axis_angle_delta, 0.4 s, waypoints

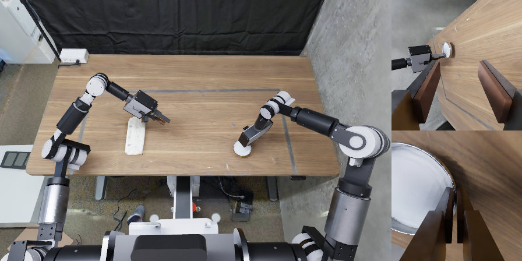R 496 -324 38, 0 2 -100, 57 -82 -1, 3. L 525 64 207, -28 -77 -57, 20 54 -82, 35. Camera 43 -45 1098, 44 -2 -90, -1 -100 2

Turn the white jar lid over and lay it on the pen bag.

right position: 1.2 13.0 6.0; rotation: 0.94 -0.34 0.00 16.7; gripper: 0.0
left position: 0.0 -0.2 -0.1; gripper: 3.6
